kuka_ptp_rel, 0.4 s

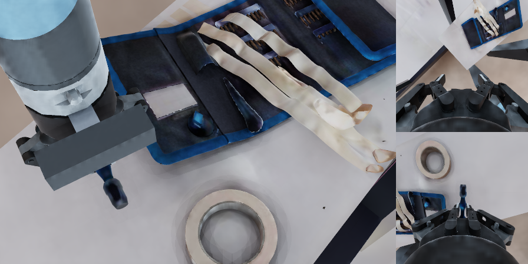R joints -220 -81 141 -151 -90 -21, 361 -383 93, 0 -1 -100, -34 -94 1, 17. L joints -204 -118 115 -88 -89 17, 328 253 408, 1 0 -100, -66 -75 -1, 85. Camera 588 -472 579, -30 34 -89, 75 66 0

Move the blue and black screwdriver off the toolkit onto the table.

R: PTP_REL {A1 -0.25, A2 7.94, A3 1.08, A4 -9.04, A5 0.00, A6 -0.24}
R: GRIP(0.0)
